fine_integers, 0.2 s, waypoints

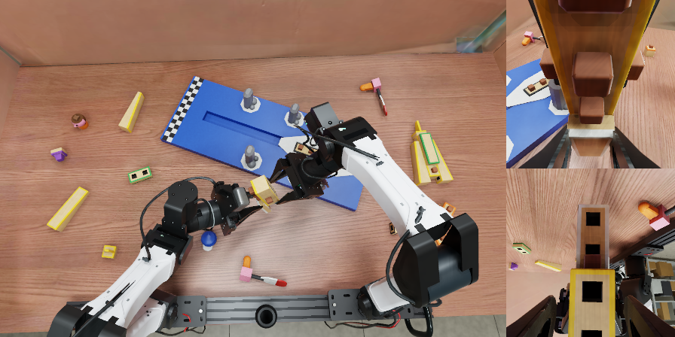R 251 -30 185, -24 67 -70, -95 -32 1, 52. L 232 21 166, 30 -91 -28, -95 -32 3, 31. Camera 32 32 909, 36 -1 -93, -4 -100 0
25088,-2997,18503,-20699,14858,8748,5164,23201,2141,16611,16907,-11856,12362,3071

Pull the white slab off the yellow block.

24765,-2309,18233,-20383,14866,9126,5100,23097,2299,16927,16913,-11882,12620,1742
